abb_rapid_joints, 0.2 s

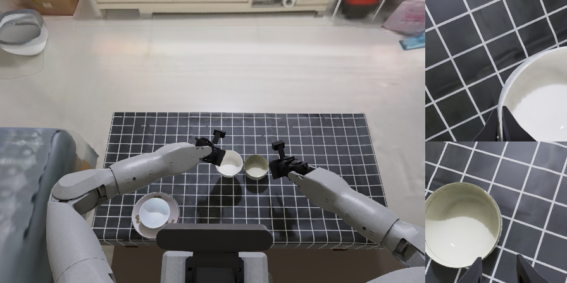R joints -39 -61 70 105 -87 -34 -25, 557 -234 116, 48 25 -84, 34 -94 -8, 29. L joints 62 34 -90 -91 113 39 -42, 592 2 113, 26 -24 -94, -42 -90 11, 4. Camera 61 -8 1307, 45 2 -89, 1 -100 -2
T_ROB_R: MoveAbsJ [-39.5,-61.5,70.0,104.7,-87.3,-33.6,-24.6], vmax, fine, tool0;
T_ROB_R: g_MoveTo 28.8;
T_ROB_L: MoveAbsJ [61.9,33.9,-90.4,-90.5,113.3,39.5,-42.2], vmax, fine, tool0;
T_ROB_L: g_MoveTo 4.3;

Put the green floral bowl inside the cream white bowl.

T_ROB_R: MoveAbsJ [-39.4,-60.2,70.1,103.1,-86.7,-33.3,-24.6], vmax, fine, tool0;
T_ROB_R: g_MoveTo 30.2;
T_ROB_L: MoveAbsJ [62.1,35.5,-90.1,-92.8,114.4,39.0,-43.3], vmax, fine, tool0;
T_ROB_L: g_MoveTo 0.0;
